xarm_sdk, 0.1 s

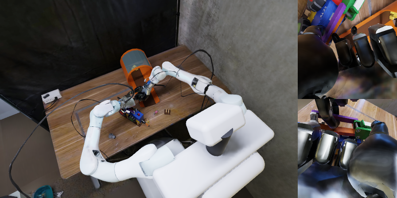R 567 95 176, 30 95 -12, 28 3 96, 45, tips 32 -130 246, 35 -186 246, 32 -137 143, 51 -142 133, 63 -143 118. L 503 136 151, 33 10 -94, 41 -91 5, 16, tips -39 152 232, -39 176 232, -17 148 143, 1 156 132, 19 160 122. Camera -127 333 1249, 48 -28 -83, -50 -86 0
right.set_servo_cartesian([567.1, 95.5, 175.7, 97.3, -15.0, 160.6])
right.set_gripper_position(408)
right.move_thumb(31.9, -129.8, 245.8)
right.move_index(34.7, -185.6, 245.7)
right.move_middle(31.6, -137.0, 143.4)
right.move_ring(50.8, -142.0, 132.8)
right.move_little(62.5, -143.5, 118.2)
left.set_servo_cartesian([503.3, 136.3, 151.3, 177.1, -20.0, 24.9])
left.set_gripper_position(143)
left.move_thumb(-39.2, 152.0, 232.4)
left.move_index(-39.0, 175.5, 231.6)
left.move_middle(-17.1, 148.2, 143.2)
left.move_ring(0.6, 156.0, 132.3)
left.move_little(18.9, 160.3, 121.9)

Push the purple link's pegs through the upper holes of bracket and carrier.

right.set_servo_cartesian([567.2, 95.3, 175.7, 97.2, -15.0, 160.6])
right.set_gripper_position(435)
right.move_thumb(31.9, -130.0, 245.8)
right.move_index(34.9, -185.1, 245.6)
right.move_middle(31.6, -137.1, 143.3)
left.set_servo_cartesian([503.1, 137.6, 150.6, 177.3, -20.1, 24.9])
left.set_gripper_position(181)
left.move_little(18.9, 160.4, 121.8)
